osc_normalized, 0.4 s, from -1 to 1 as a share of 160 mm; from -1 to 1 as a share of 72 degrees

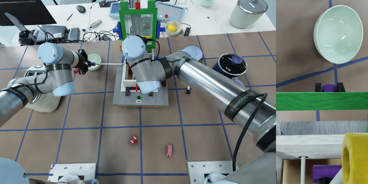R 622 -11 203, 44 -3 -90, -6 -100 1, 18. L 652 292 189, 50 -2 -87, 87 -5 50, 20. Camera 182 -28 795, 41 4 -91, -2 -100 -6

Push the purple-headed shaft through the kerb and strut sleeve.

[0.000, 0.000, 0.000, 0.000, 0.000, 0.000, 1.00, -0.003, 0.003, 0.002, 0.000, 0.000, 0.000, 1.00]
